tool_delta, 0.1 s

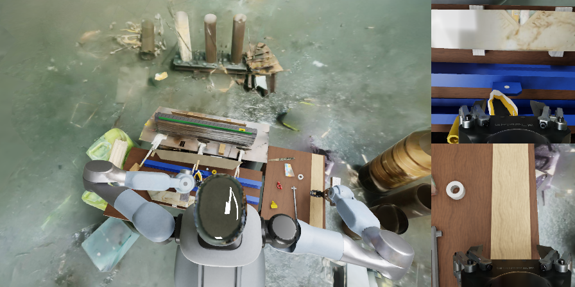R 588 1345 354, 6 97 25, 98 0 -21, 87. L -138 1264 412, 6 94 32, -98 -1 22, 72. Camera 1794, -1 88 47, 100 2 0

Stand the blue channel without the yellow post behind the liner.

R503503515500501500501 L520498517501488501499
